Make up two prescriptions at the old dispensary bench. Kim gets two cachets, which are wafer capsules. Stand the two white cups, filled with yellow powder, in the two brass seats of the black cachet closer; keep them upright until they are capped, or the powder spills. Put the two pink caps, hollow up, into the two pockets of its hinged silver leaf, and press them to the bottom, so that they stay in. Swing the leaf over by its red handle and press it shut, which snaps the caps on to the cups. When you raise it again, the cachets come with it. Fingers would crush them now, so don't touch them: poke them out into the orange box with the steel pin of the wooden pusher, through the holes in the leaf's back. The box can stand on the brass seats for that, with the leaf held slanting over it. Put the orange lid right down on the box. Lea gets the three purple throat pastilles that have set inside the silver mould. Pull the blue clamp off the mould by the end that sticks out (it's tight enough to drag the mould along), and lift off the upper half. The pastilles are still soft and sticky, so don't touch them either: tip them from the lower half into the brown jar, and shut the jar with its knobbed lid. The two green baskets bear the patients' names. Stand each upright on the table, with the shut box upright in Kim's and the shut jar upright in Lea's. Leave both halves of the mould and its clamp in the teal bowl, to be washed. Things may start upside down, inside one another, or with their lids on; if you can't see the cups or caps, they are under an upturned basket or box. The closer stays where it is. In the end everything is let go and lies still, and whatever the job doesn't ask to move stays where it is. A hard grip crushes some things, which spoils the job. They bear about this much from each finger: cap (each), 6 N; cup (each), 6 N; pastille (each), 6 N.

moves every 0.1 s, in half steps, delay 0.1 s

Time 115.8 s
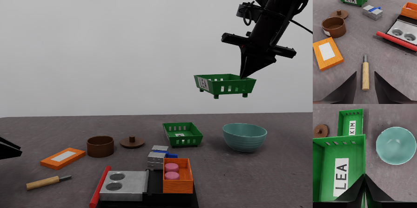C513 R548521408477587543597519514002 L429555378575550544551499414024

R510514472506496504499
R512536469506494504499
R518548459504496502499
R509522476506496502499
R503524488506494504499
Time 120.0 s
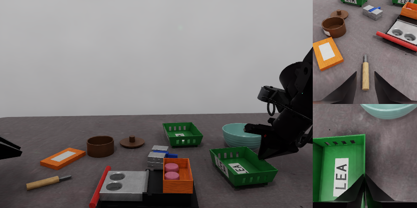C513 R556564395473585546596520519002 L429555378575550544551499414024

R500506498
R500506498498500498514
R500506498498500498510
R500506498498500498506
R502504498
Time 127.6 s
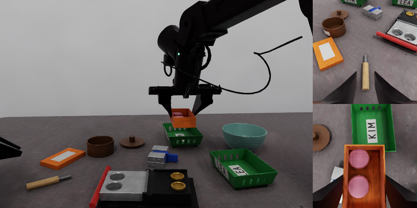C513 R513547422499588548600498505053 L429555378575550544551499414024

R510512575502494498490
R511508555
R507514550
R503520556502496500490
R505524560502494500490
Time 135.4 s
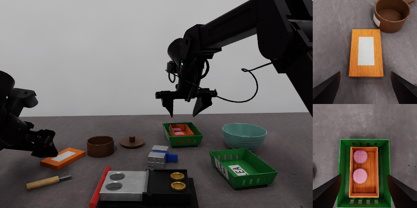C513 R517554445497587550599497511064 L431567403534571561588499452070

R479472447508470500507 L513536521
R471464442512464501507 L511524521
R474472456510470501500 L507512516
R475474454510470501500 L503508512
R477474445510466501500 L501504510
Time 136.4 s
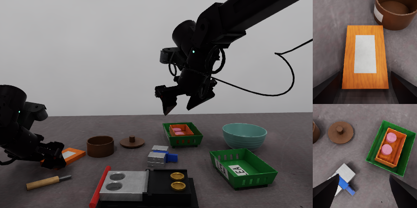C513 R509543419476581554586491551070 L434575407535572560587498451070

R475474441510466501500 L500498502502500500477
R477478449508470500500 L500498502500500500487
R475474449510470503500 L500500500500500500489
R475474441510466503500 L500500498500500500489
R477474449508470502500 L500500498500500500489
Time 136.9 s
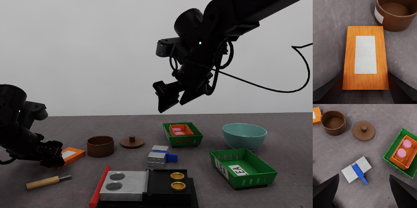C513 R505538405465578553573487567070 L434574408535571561587499451059

R475472447508470502500 L500486500
R476476437508466500500 L500470500
R479480447506470500500 L500470500
R475478445506468500500 L500468498
R476478435508466498500 L500462496
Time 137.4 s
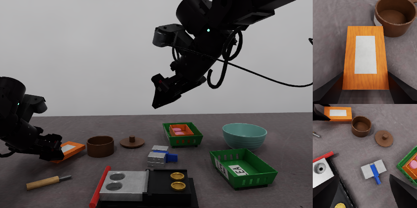C513 R500531393454574549556482581070 L434570408535571561587499451059

R479480443506470500500 L500464498
R475480441506470500500 L508462494500508500490
R474482434508466500500 L517456489500516502490
R479486451506474500500 L517466491502516500490
R487494477502486502500 L527472485504524500490
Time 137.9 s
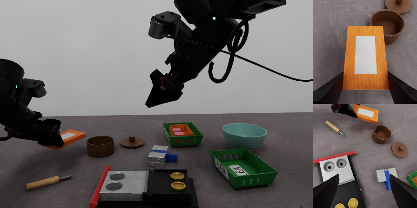C513 R495526379444572542537476590070 L435560408537571560585500448059

R498500494 L537474478504536502490
R498500494 L549464477506544502490
R498500494 L551464475508546502490
R498500494 L552468471506546502490
R498498496 L552468469506546500490
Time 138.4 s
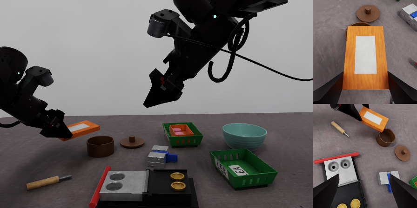C513 R494526377443572540534476591070 L445553403553569549566504425059

L552470469506544500490
L554470469508544500490
L554470469508546500490
L552472469506546500490
L552474467506546500490
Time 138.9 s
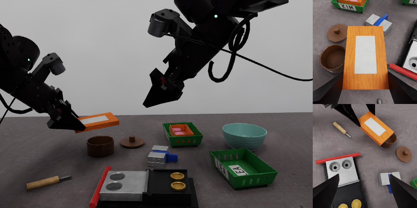C513 R494526377442572539533476591070 L456546399565568535540509409059

L552474465504544500490
L554474465504544500490
L552474465506546500490
L552476465506546500490
L552476463504544500490
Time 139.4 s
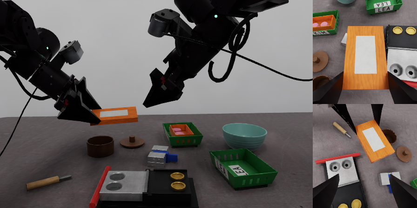C513 R494526377442572539533476591070 L469540393572568516508515401059

L532484472500530498490
L527486476500526498490
L529486478502526498490
L533484476502528498490
L521488479498520498490
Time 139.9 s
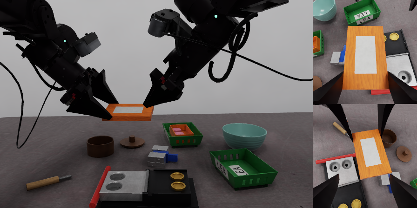C513 R494526377442572539533476591070 L478536389573569500482519403059

L515492481498516498490
L517492483498514498490
L519490485498514496490
L517490485498514496490
L515492485498514498490
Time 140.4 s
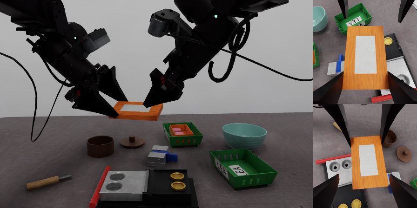C513 R494526377442572539533476591070 L481535387572569494474520406059

L517492483498514498490
L515492483498512498490
L509494486498508498490
L505496490496506496490
L502498492496504496490
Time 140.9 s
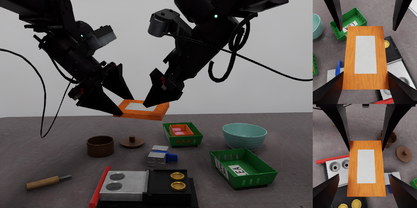C513 R494526377442572539533476591070 L484534386571569490467521408059

L502498492
L502496492
L502496492
L502498494
hold
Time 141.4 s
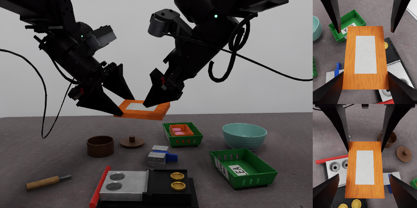C513 R494526377442572539533476591070 L484533385572568489466521408059

hold
hold
R492510506
R485518509
R481522511502500500500
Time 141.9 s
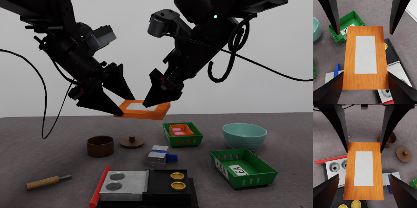C513 R494526377442571540533476591070 L485533385572568488466520408059

R486518507
R490514507
R491514510
R491518510
R492516508
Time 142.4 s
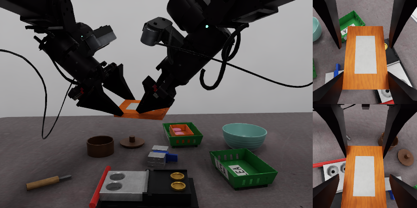C513 R491530379441571539532476591070 L485533385572568488466520408059

R492514508
R494512508
R496510506
R498506504
R500506502500502498477
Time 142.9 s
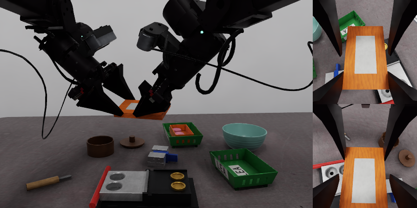C513 R489531380441571539532475592070 L485533385572568488466520408059

R500506502500502498477
R500506502500502498487
R500506502500502498489
R502504502500502498489
R502504502500502498489
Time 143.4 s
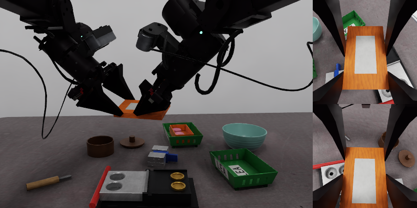C513 R489531380441571540532475591059 L484533385572568488465521408059

R502504500
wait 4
L500498500500498500514
L500498500500498500511
L500500500500500500507
R496496498
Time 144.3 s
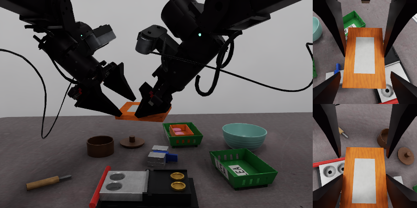C513 R490533380444572541533474591059 L484533385572568488466520408069

R496494498
R496494498
R496496498 L486490501
R498496500 L474478505
R498496500 L466470504
L464470502
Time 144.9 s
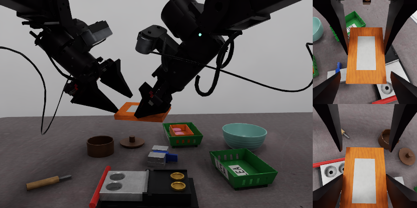C513 R489533380443572540533475591059 L482530386573568489466521408069

R507504520500508502490 L466474502498500502500
R514510539500516502490 L466476504498498502500
R521520559498528502490 L455484513498492502500
R526526570498534500490 L447490523498486500500
R523520557498528500490 L457496522500486500500
